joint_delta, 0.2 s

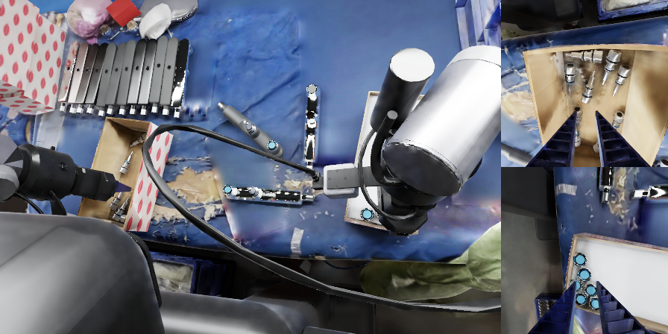R joints -49 -94 39 -134 -105 82 -126, 211 -247 113, -17 20 -96, 99 3 -17, 29. L joints -76 106 -84 -136 -87 -57 51, 237 288 67, -3 -11 -99, 17 98 -11, 27. Camera 143 -204 707, 21 30 -93, 6 -96 -29

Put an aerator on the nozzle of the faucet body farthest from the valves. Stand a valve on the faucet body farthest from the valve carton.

R506507507496514494505501 L518489482502468530491499
